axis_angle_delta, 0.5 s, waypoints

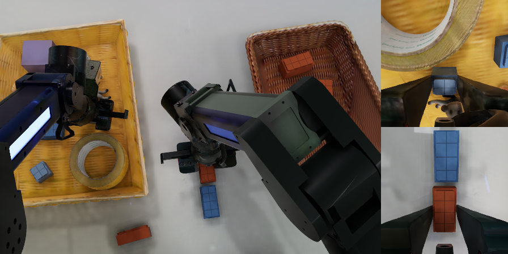R 322 -84 26, -18 2 -98, 12 99 0, 31. L 481 119 24, 14 -6 -99, 37 93 0, 31. Camera 210 -22 802, 25 -6 -97, -24 -97 0

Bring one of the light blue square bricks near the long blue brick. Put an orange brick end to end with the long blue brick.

right position: -0.6 0.2 -0.2; rotation: 0.09 0.39 0.92 0.6; gripper: 0.1
left position: 0.0 0.0 0.0; rotation: -0.11 -0.67 0.74 0.4; gripper: 0.0
